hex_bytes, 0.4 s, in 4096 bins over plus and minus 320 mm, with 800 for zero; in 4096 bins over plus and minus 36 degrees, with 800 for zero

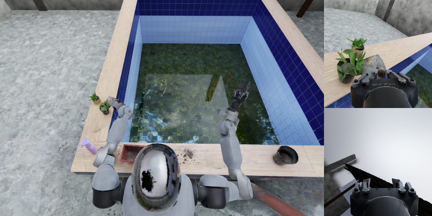R 496 750 696, 36 -65 67, 14 -67 -73, 58. L -414 1172 876, -48 49 73, 65 -35 67, 22. Camera 1330, 0 83 56, 100 1 0

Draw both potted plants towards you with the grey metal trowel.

8008008008008008006D07D1741727800800800FFF
